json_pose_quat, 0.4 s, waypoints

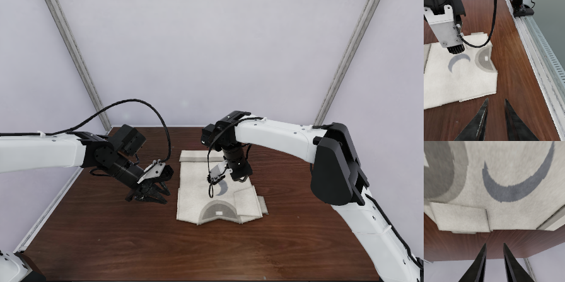R 329 -99 75, 14 -28 -95, 96 27 6, 26. L 217 142 122, -13 -71 -70, -99 16 3, 26. Camera -79 6 575, 77 0 -63, 0 -100 0
{"right": {"position": [0.329, -0.099, 0.075], "rotation": [0.143, 0.601, 0.784, -0.069], "gripper": 0.026}, "left": {"position": [0.217, 0.142, 0.122], "rotation": [0.306, 0.603, -0.696, 0.242], "gripper": 0.026}}

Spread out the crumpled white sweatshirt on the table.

{"right": {"position": [0.316, -0.110, 0.071], "rotation": [0.140, 0.565, 0.805, -0.112], "gripper": 0.025}, "left": {"position": [0.208, 0.135, 0.116], "rotation": [0.333, 0.566, -0.710, 0.254]}}
